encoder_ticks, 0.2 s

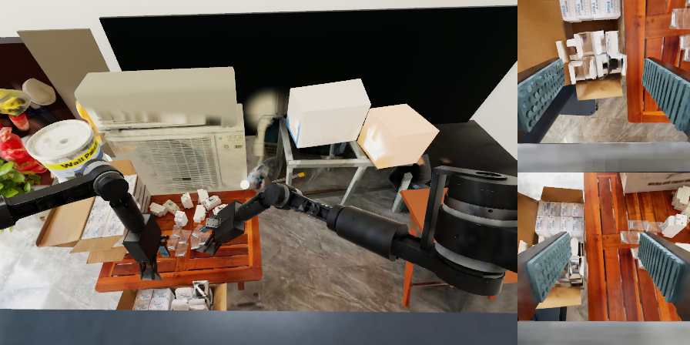R joints -36 116 -11 113 42 -78, 469 188 292, 0 65 -76, 100 1 1, 60. L joints 26 40 -90 101 -74 50, 381 298 292, -12 -4 -99, 99 -3 -12, 67. Torso joints 390. Base. Camera 112 2 1058, 65 0 -76, 1 -100 0
1636,3367,1928,3329,2521,1160,60,2342,2507,1027,3194,1203,2622,67,390,0,0,2048

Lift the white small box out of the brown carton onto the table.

1636,3367,1928,3341,2521,1156,62,2336,2499,1013,3192,1200,2579,70,376,0,0,2048
